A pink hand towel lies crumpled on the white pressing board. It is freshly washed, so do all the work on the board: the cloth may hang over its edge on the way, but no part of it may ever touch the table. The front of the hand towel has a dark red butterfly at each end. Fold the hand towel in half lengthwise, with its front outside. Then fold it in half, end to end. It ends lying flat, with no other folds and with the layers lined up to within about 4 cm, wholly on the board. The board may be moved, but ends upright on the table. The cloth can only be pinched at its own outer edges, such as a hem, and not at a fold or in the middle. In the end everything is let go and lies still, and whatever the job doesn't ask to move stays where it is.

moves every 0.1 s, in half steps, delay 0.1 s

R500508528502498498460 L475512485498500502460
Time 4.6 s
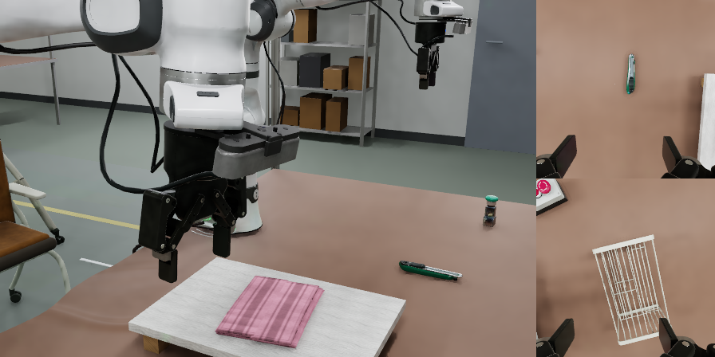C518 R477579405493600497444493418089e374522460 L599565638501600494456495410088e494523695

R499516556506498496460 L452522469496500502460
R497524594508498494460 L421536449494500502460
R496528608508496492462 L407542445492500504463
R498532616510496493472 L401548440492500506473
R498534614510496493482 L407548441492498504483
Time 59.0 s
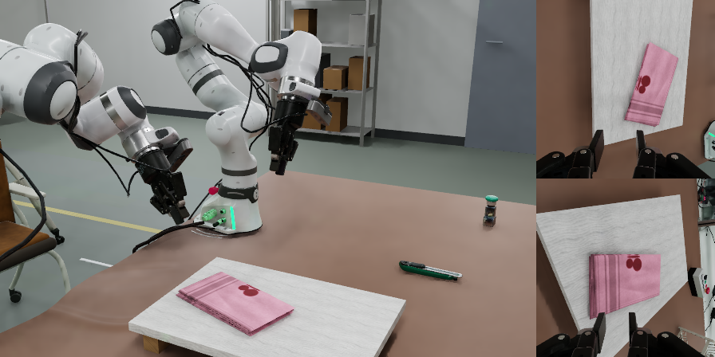C518 R448632580550572452552431451029e390537506 L502609604478587455463450422038e434532719

hold
hold
hold
hold
hold
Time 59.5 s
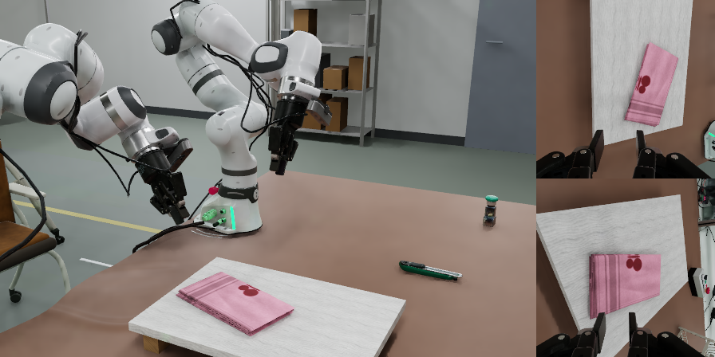C518 R448633580550572452553431451029e390537506 L502609604478587455463450422038e434532719

done
